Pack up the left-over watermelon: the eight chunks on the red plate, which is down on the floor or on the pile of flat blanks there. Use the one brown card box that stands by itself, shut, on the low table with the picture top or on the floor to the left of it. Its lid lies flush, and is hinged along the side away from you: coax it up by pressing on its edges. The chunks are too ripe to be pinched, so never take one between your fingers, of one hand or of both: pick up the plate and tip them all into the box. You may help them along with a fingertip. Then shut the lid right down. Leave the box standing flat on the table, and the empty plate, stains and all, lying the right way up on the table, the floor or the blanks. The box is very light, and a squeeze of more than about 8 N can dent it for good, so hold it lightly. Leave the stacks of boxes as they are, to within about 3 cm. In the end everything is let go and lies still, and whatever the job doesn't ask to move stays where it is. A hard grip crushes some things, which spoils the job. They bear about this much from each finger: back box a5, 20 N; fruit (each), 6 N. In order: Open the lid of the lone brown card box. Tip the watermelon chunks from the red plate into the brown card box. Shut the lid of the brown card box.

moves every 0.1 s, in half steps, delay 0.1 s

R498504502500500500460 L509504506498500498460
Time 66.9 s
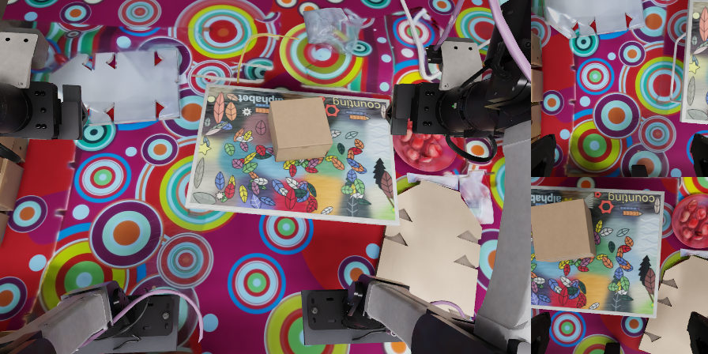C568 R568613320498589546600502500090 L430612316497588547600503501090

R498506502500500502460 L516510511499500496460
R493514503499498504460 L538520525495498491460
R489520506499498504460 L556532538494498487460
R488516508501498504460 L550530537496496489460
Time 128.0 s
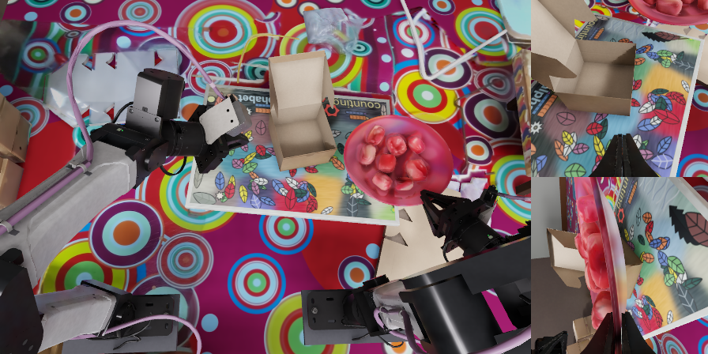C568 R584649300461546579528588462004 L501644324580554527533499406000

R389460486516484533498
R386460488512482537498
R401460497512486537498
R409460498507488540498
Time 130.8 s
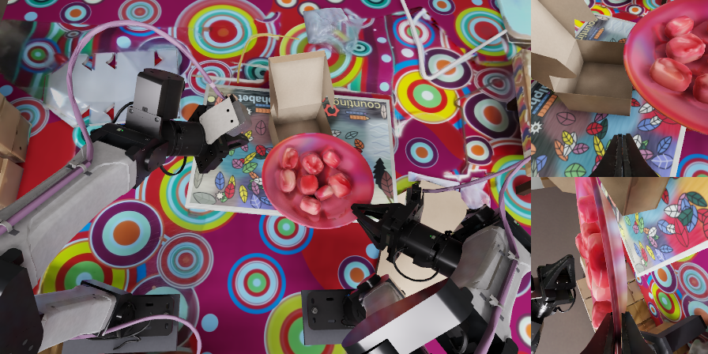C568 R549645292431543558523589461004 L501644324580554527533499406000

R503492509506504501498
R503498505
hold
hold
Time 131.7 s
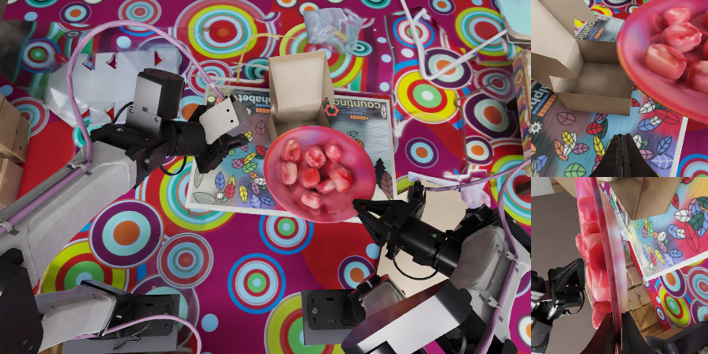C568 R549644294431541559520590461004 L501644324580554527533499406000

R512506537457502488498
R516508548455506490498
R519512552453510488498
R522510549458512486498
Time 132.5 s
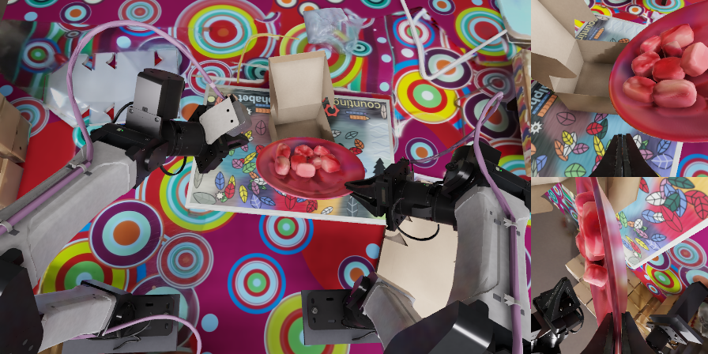C568 R547644302430561537522568430004 L501644324580554527533499406000

R516492523482504485498
R517490521484502485498
R517490521484502485498
R515488519486502485498
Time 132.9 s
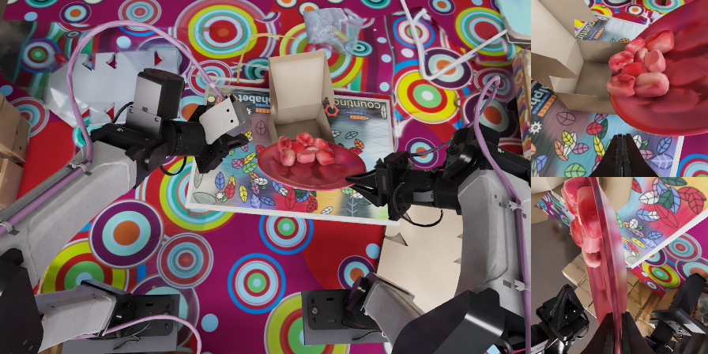C568 R547642304431566531522560423004 L501644324580554527533499406000

R515488517486502485498
R513486517487502483498
R513486519485502483498
R513484519483502483498
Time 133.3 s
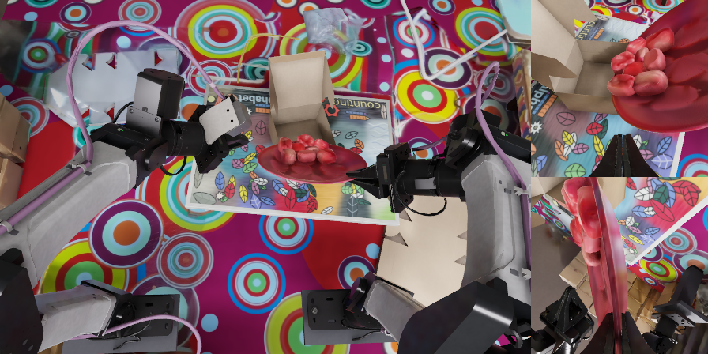C568 R547640306433569526522553418004 L501644324580554527533499406000

R515484521483502483498
R514484523483504483498
R512484522483504481498
R512482524480504478498
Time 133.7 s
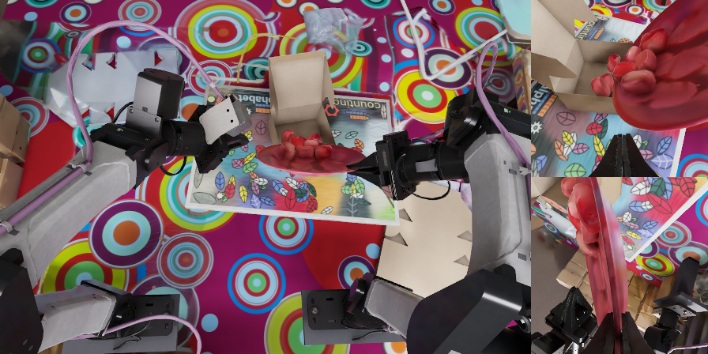C568 R546636308434572520523544413004 L501644324580554527533499406000

R513482529476506477498
R512480535472508475498
R512482535466508472498
R517494521474508473498
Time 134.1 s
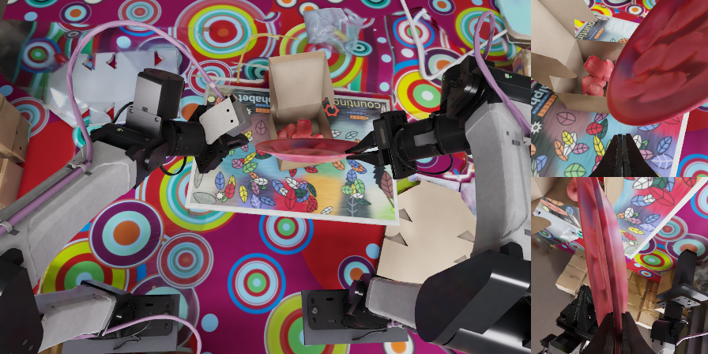C568 R545631313436576512523534409004 L501644324580554527533499406000

R521506510482506476498
R525516496487506479498
R524514500493502481498
R524512504497500481498
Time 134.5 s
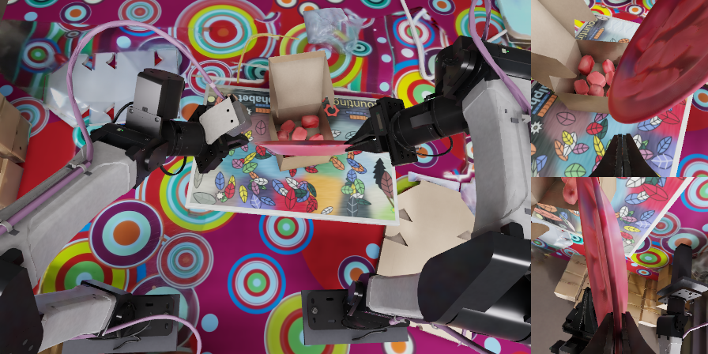C568 R544629314439579507522525406004 L501644324580554527533499406000

R523512506499500482498
R519512505499500484498
R515510505500498486498
R511508504502498490498
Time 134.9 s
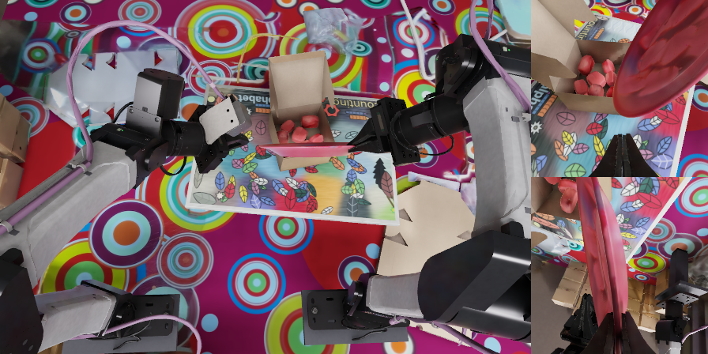C568 R546630314443582506523523405004 L501644324580554527533499406000

R507504505501498494498
R503502505
R501500504
hold
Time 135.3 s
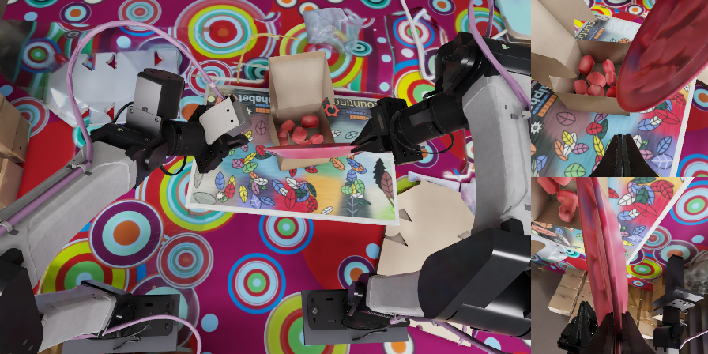C568 R547631315446584505524522405004 L501644324580554527533499406000

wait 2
R499496496506500503498
R499494492509498504498 L500500502
R504488478519496509498 L499502506
R504482464526494513498 L500502510
R527482460536498513498 L501504516500498498500
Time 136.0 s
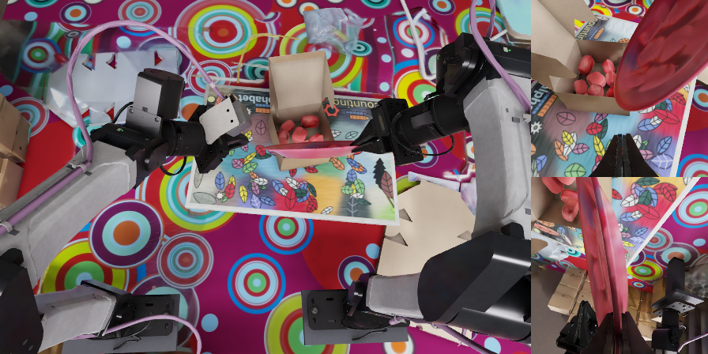C568 R548631314445583508525526407004 L501644324580554527533499406000

R543484465541500511498 L502502523
R563496479540506505498 L501498529
R571508490535508500498 L500494533505498495500
R571514498533510496498 L502490535505498493500
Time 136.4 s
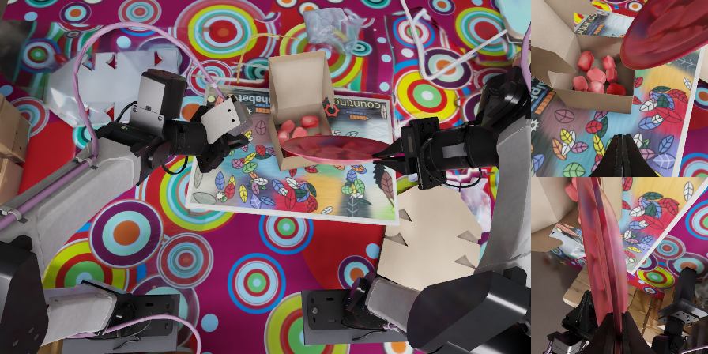C568 R557629309445579525518541411004 L501647326579555527533498406000

R575518501532512493498 L504488535507498493500
R575518499534512492498 L506488538505500493500
R575518499534514490498 L503488539505500493500
R576520497534514490498 L503490541506498491500
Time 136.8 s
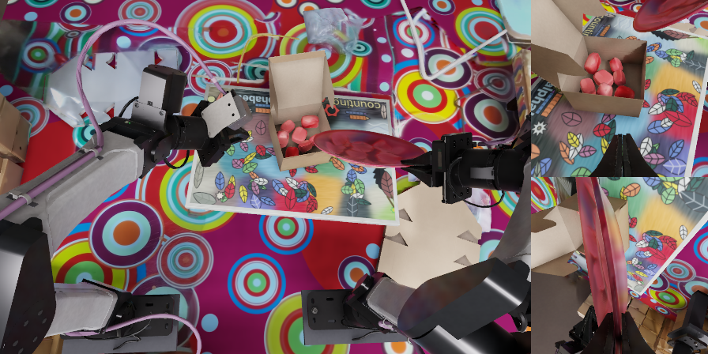C568 R569632309450578538512550414004 L502648329579554528534498406000

R576520497535514488498 L503492539506498491500
R576522497535514488498 L505492540506498491500
R576526495535514488498 L504490543506498491500
R576530493535514488498 L504488545508498491500
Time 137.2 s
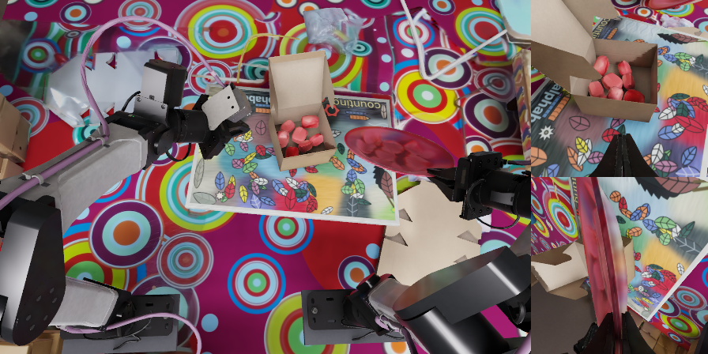C568 R584637306461574554504560420004 L502649334580552529535498406000

R578534494533516488498 L504488545508498491500
R551524499526508490498 L504488535505500493500
R551526499526508490498 L504490535505500493500
R556530496528510491498 L502490537505500493500
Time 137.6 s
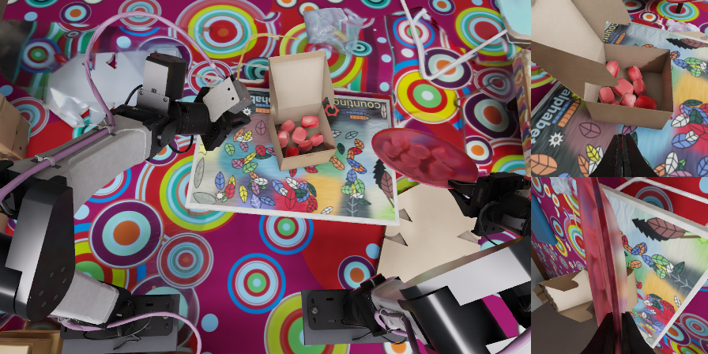C568 R596643304471570565500568427004 L502649339581550530536498407000

R567540490530514491498 L503494541506498491500
R550530493524510492498 L500492533503498492500
R549528497526508490498 L502492533503498492500
R554530493526508488498 L502490537505500493500
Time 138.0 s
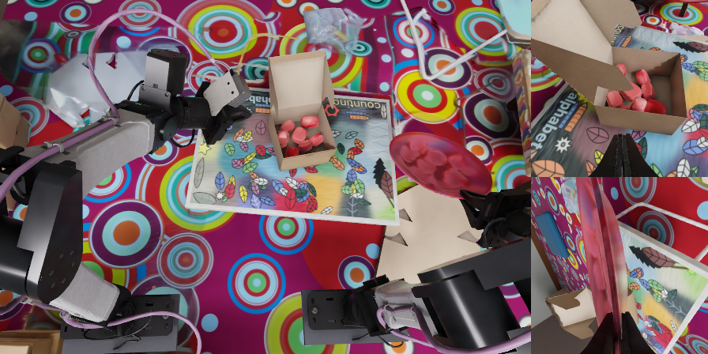C568 R604649301478566572496573432004 L502650343582548531537498407000

R563542489528512491498 L503492543506498491500
R546532490524510492498 L500494533505498493500
R544532492524508490498 L503494531503498492500
R548534492524508488498 L502492535505500493500
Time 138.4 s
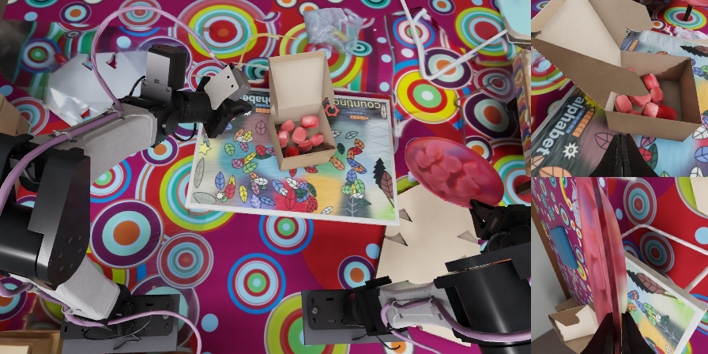C568 R614656299485561578494578438004 L503651347582546532537498407000

R557550488526512490498 L503494543505500493500
R543538489522508492498 L500496535503498494500
R538538491522508490498 L500496533503498492500
R542538491523508486498 L500494535503498492500
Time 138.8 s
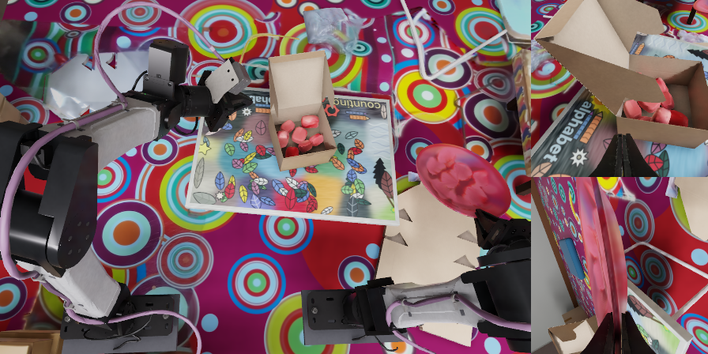C568 R621664296491556582492582443004 L503651351583545533538499407000

R547554486524510488498 L501496543505498493500
R535540488520508491498 L500494535505500495500
R530542489520506489498 L500494533505500493500
R528544491521506487498 L502494535503500492500
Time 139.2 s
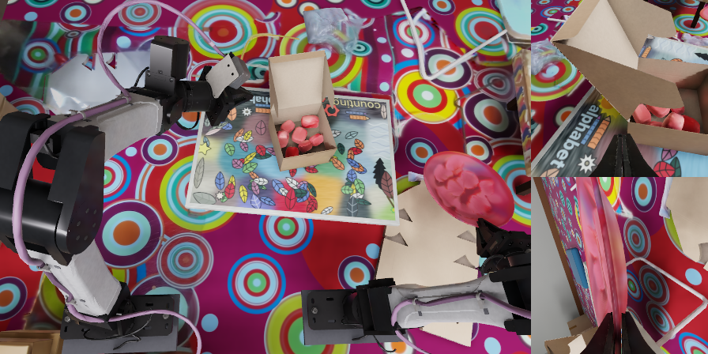C568 R628673294496552585491585448004 L503652355583543534539499408000

R531562487522508488498 L501498541503498492500
R518548489518506491498 L500498533503498494500
R518546491516506491498 L498498532503498494500
R520548491518506489498 L500496535505498493500
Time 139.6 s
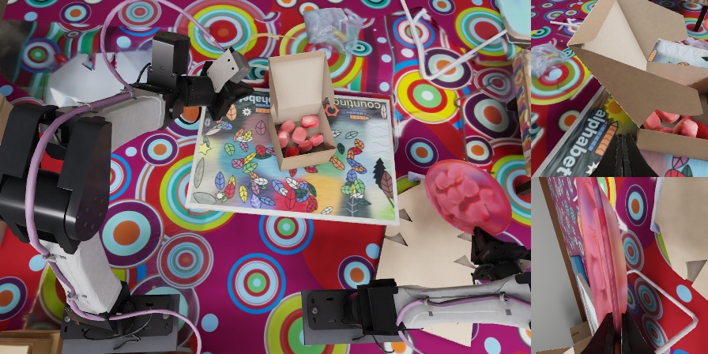C568 R632683292501548587491587452004 L504653359584541535539498408000

R520566489518506489498 L501498543505498493500
R512548490516506493498 L498498532503498492500
R509544494516504493498 L498498532503498492500
R511546494516504489498 L498496534503498492500
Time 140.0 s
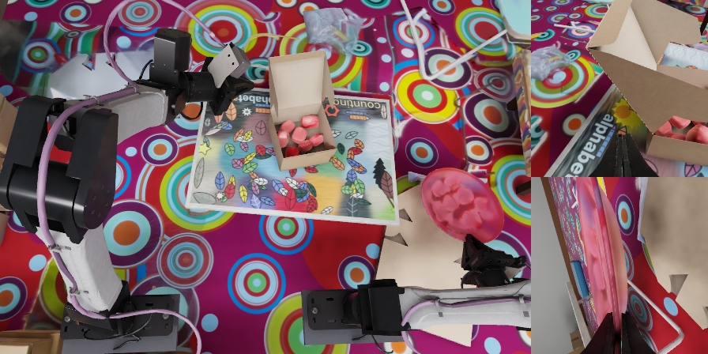C568 R634694290504546589491589455004 L504654363584540536540498408000

R505566493516504493498 L501498543505498493500
R499578492513504494498 L498500544505498493500
R499574494514504492498 L499502542503498492500
R503568494514504488498 L499500542503498492500
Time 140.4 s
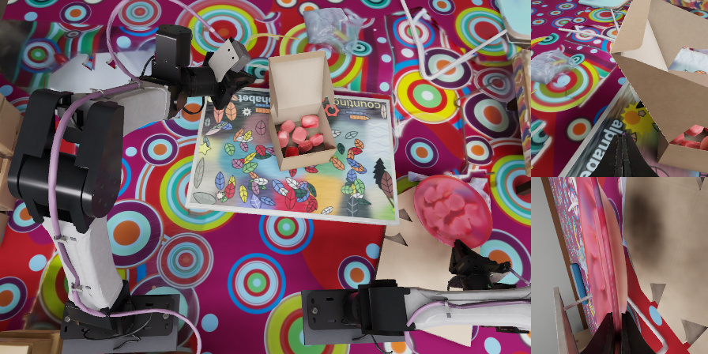C568 R633707289505544590490590457004 L505654368585537537541499409000

R503540496512504488498 L498498532503500494500
R502534498510502492498 L498498534503500494500
R502528498505502493498 L498500534503500494500
R500534498505502495498 L498502536503498494500
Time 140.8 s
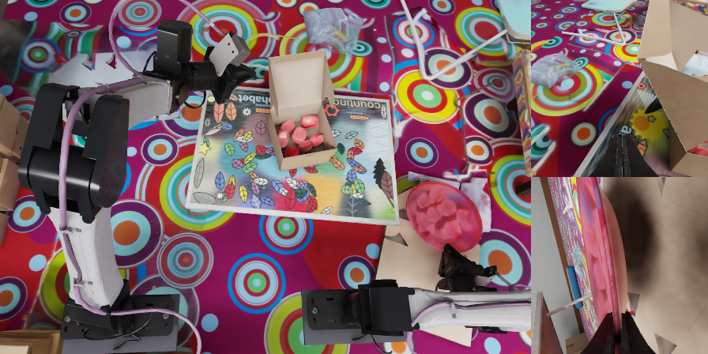C568 R634717289508543590493590457004 L505655372586535538541499409000

R490530498 L497504530503498494500
R490526498500502500498 L497502520
R494522499498500500498 L495498515
R496520497496500499498 L496496513
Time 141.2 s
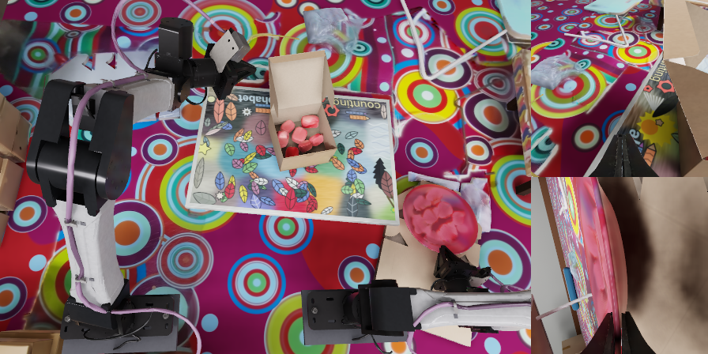C568 R634722289508543590494590457004 L505656375586534539542498409000

R494522497494502501498 L496498511
R488522498495502503498 L496498511
R486528498493502503498 L496498511
R484532497493502505498 L496500509
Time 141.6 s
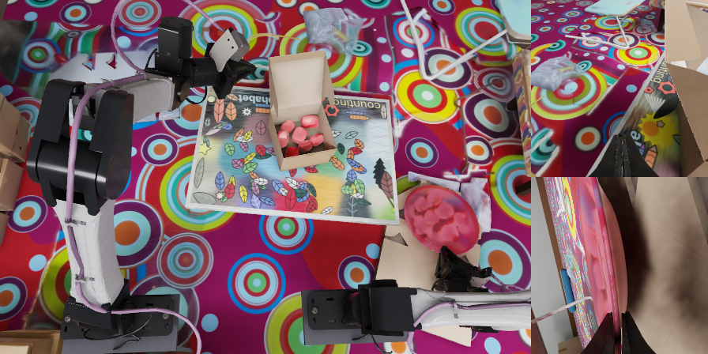C568 R635723289509544589495590456004 L505655376586533539542499409000

R485532495491502505498 L497500506
R485528495491500505520
R485526495491500505520
R482522497493500505515
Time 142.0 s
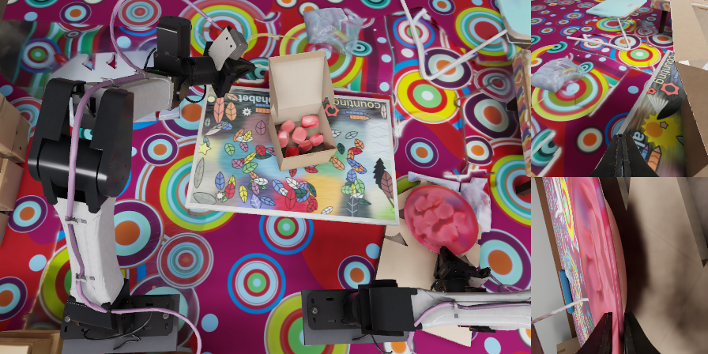C568 R635725289510545589495589455015 L505655377586532539542499409000

R482514499
R482510499
R482508501
R484504501
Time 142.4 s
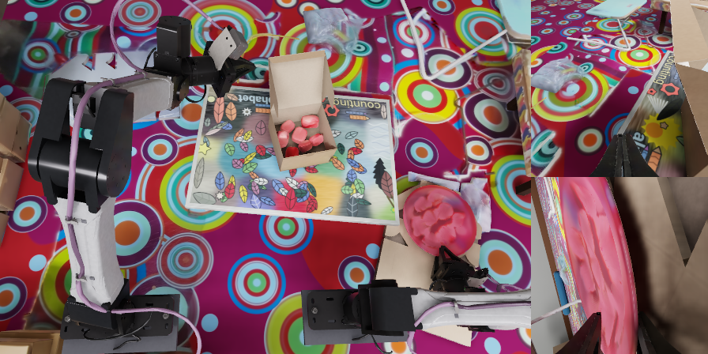C568 R635727288510547588494588453022 L505655377586532539542499409000

R490502500
hold
hold
hold
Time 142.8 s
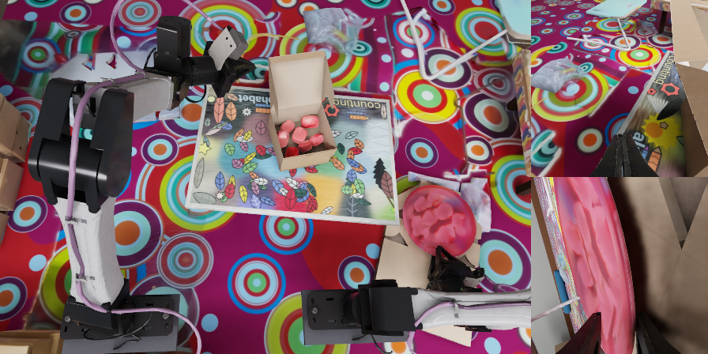C568 R633728288509548587493588453022 L505655377586532539542499409000

R500496498 L506500501
R501492496 L512500502
R500484488 L526500505
R500476480 L540500505
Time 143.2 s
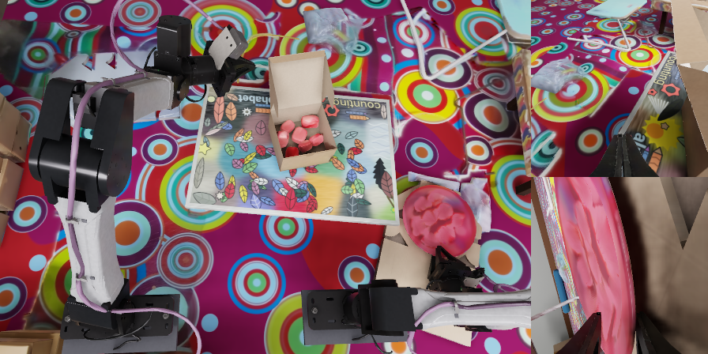C568 R633728288508548587494588453022 L505655377586532539542499409000

R500468464 L559500508
R505460450 L579500510
R510452443 L581496502
R510450443501500496500 L572490493
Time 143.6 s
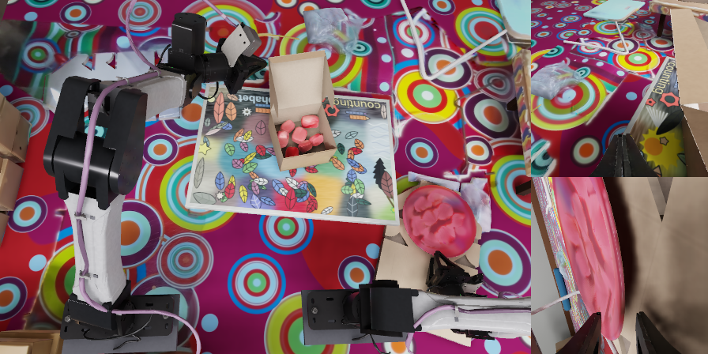C568 R631726283508548587492588452022 L513655379587532538540499409000

R516436454494502499500 L548478468497494504500
R521424463487506502500 L533464451497492504500
R547426478481508503478 L524456435496490509500
R569436488477510504478 L523440425498488514500
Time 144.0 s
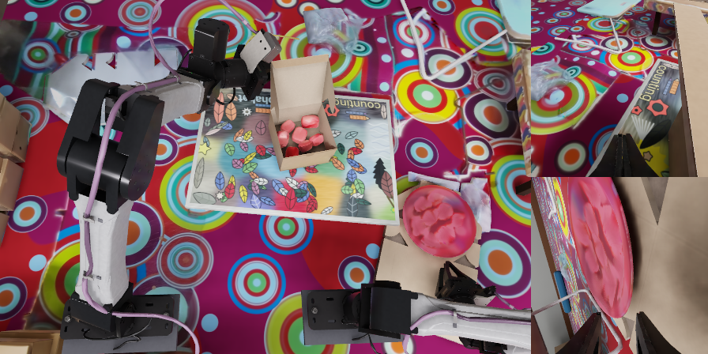C568 R633719277511550586492586450015 L521656374586535537541496409000

R564460495483510507492 L518440442500490512500
R570472504482512509500 L514460446495488515500
R578476508482514511500 L507488448489486518500
R594474509480514509500 L505506440484484522500
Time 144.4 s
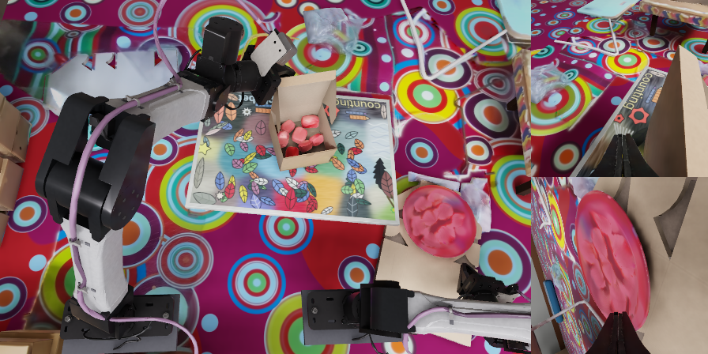C568 R641714276512557581491582444000 L525647366584537540543499410000

R581472504485512505500 L503504450487488518500
R579474510485514505500 L502498454491490515500
R576480516482516509500 L499498459493490515500
R587482526481516507500 L497500457491488515500
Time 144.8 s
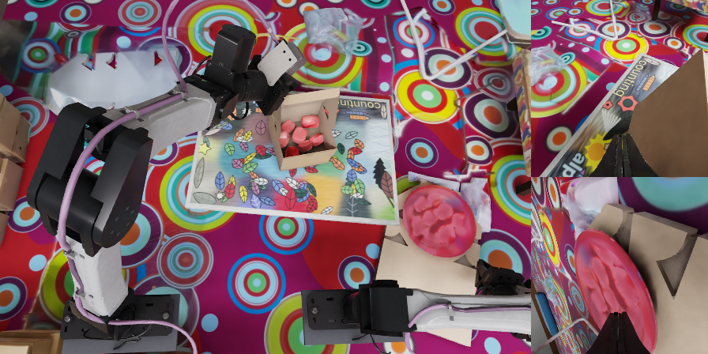C568 R652714279513564576487577438000 L527648360579546541547497412000

R591490536477518506500 L503500450491490515500
R582504541476520508500 L503500450493490515500
R570520541476522512500 L500500451493490515500
R559536543479520515500 L500506451493488517500
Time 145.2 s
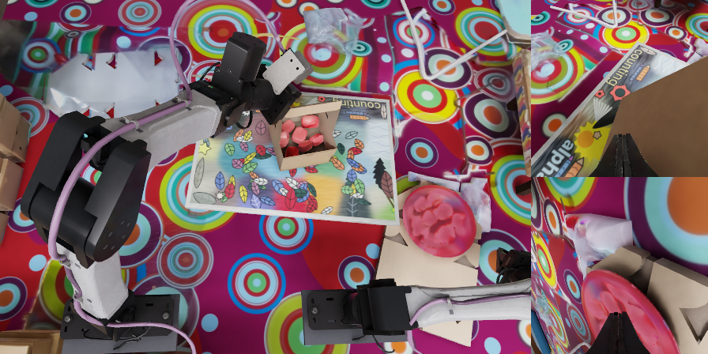C568 R666712287516572568485570430000 L528649355574553541550497414000

R555542544479520513500 L501510449491488517500
R545534532484518509500 L498508455493490515500
R531536530489516506500 L496510457493490515500
R524534527493514505500 L493510460494490513500
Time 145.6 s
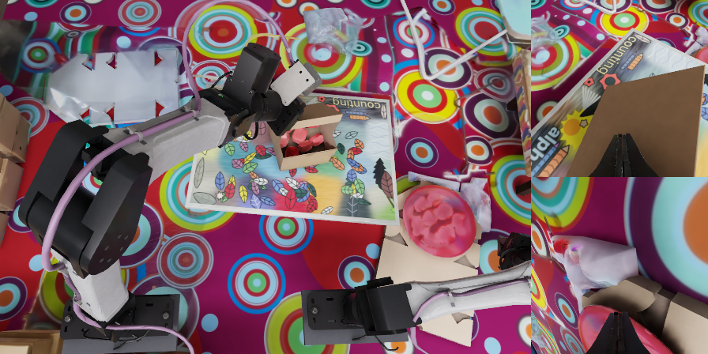C568 R673718295516577561479563425000 L531651350570558541552497415000

R526536525496512501500 L495508460494490513500
R525522517498510500500 L494502466496492511500
R527512517498508498500 L492496476499494508500
R532506516499508496500 L489492482501494506500
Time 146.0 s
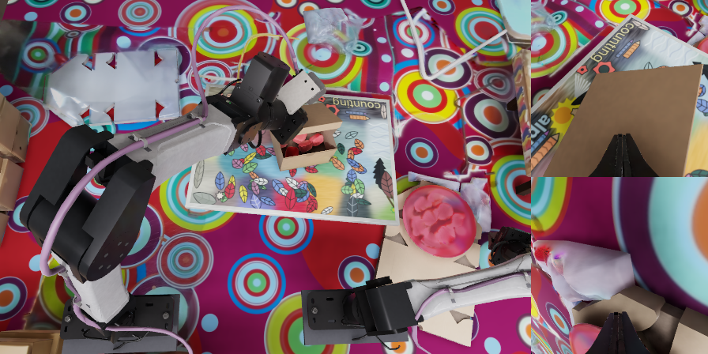C568 R672725299514580559475560424000 L531654346566563541555497417000

R533506518499506494500 L489488484501496504500
R525508517499506494500 L489488484
R522508514499506496500 L491488482
R524506512501506496500 L494488487
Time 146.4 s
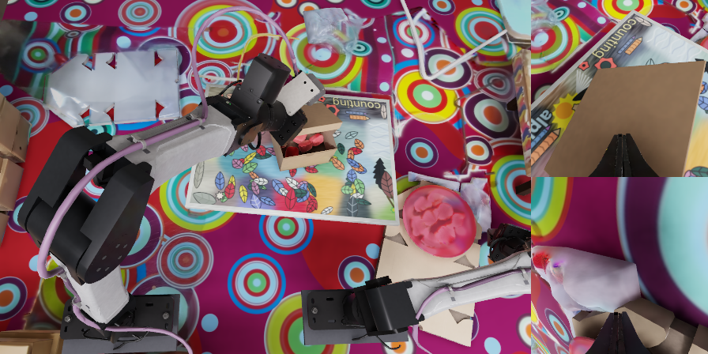C568 R674728302514580558475560424000 L530654345564564542556498417000

R526504513501506496500 L497494491
R528504513501506494500 L499502496
R525500510499506494500 L498506498
R523496506499506496500 L498504500
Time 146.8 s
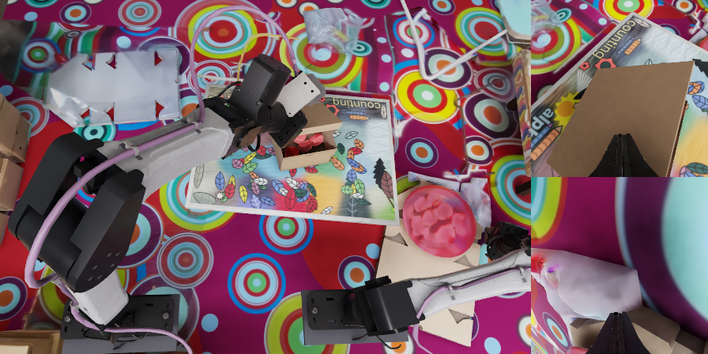C568 R674730304514580558474560424000 L530652344563565543557499418000

R522492502499506496500
R524492500501506496500
R522492500501506496500
R522492500501506496500
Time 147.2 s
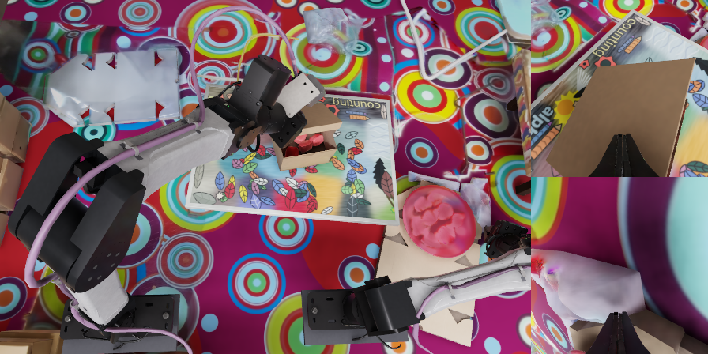C568 R674730305515580558474560424000 L530653344563565543557499418000

R518494499499504496500
R513496498
R507498497
hold
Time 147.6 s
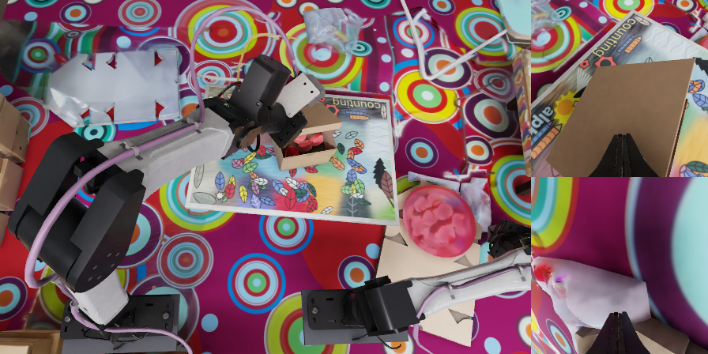C568 R677729305517580558474560424000 L530653344563565543557499418000

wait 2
R501512504 L504512491497498504500
R503526509 L508520479495496507500
R504534513 L509534471492492511500
R501534516 L510546465489490514500
